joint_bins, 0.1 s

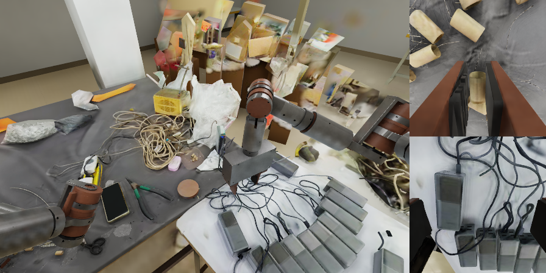R joints -19 77 32 -85 67 113 48, 520 -125 178, -1 0 -100, 44 -90 0, 72. L joints -133 -99 13 -116 47 113 102, 371 625 24, 0 0 -100, -36 -93 0, 11. Torso joints 503. Base. Camera 152 0 691, 76 -1 -65, -2 -100 -1

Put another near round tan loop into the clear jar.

128 128 128 128 128 128 128 255 127 129 130 126 131 131 130 0 128 128 128 128
